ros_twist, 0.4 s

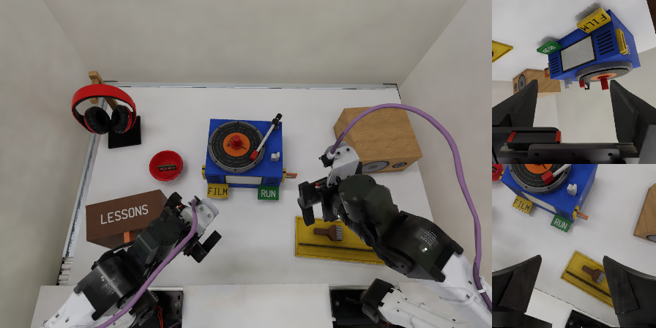R 239 -130 269, 72 31 -62, 39 -92 0, 88. L 190 148 195, 66 -49 -57, 67 73 14, 87. Camera 35 49 887, 41 -2 -91, -1 -100 2

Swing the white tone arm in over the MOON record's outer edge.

right_twist: {linear: {x: 0.000, y: -0.002, z: 0.001}, angular: {x: 0.00, y: 0.00, z: 0.00}}
right_gripper: {position: 0.089}
left_twist: {linear: {x: 0.000, y: 0.000, z: 0.000}, angular: {x: 0.00, y: 0.00, z: 0.00}}
left_gripper: {position: 0.089}
